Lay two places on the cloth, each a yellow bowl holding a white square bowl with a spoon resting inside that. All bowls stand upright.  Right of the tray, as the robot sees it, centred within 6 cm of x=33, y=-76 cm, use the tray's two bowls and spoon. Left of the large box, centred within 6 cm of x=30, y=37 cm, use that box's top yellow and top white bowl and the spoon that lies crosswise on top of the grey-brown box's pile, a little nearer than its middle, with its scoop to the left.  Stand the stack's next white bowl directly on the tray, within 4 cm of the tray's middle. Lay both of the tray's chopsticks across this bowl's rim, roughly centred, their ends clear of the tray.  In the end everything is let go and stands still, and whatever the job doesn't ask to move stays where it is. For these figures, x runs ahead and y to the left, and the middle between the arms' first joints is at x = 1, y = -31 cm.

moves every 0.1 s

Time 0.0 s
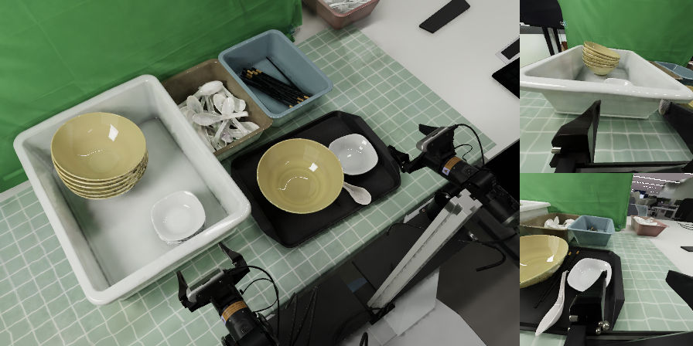C560 R595742412450535579582489557100 L470737330447526580582492557100

L499496500
L498492501499499499500
L494482503498498497500
L490473505496497496500
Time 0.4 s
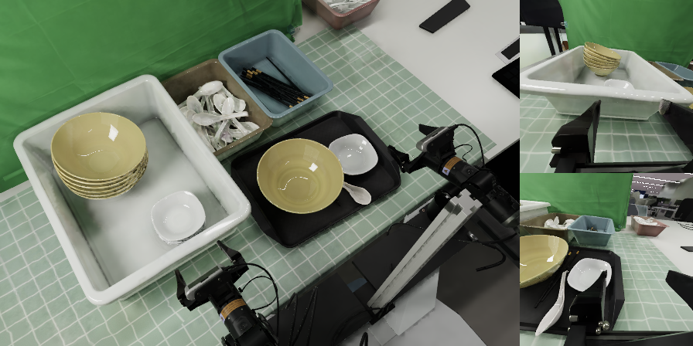C560 R595742412450535579582489557100 L469734330446528579581492558100

L486467508495496495500
L483465511494496494500
R499500500498500499460 L479469515494495494500
R498499499496499498460 L476473517495494493500
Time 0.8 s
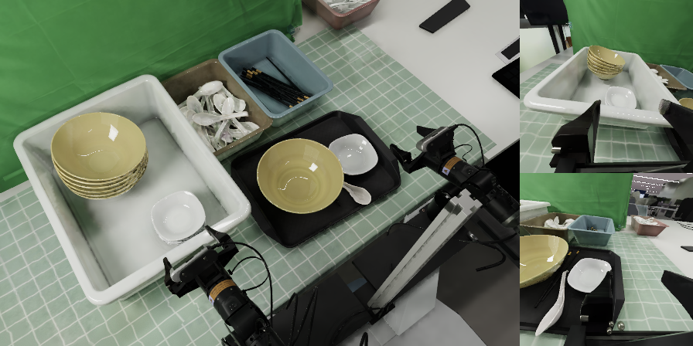C560 R595742412450536579582489557075 L463723334444536575578491562100

R494497498491498496461 L471481520496492492460
R491495498488497495480 L468487523497491492460
R486494498484495493493 L466493525498489491461
R483494497481494492500 L464495527500489492481
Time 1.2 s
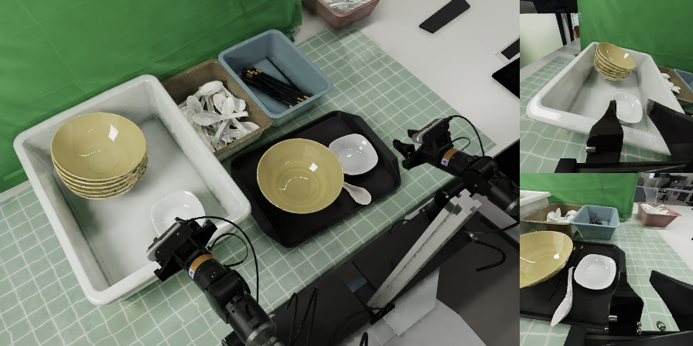C560 R592741411450550571579494561046 L453720340441546566569487571050

R479494498479493492500 L464495529501489492493
R477495498479492492500 L464496529501490492500
R473497500479491493500 L465496530501490491500
R471498500478490494500 L465497529501491491500
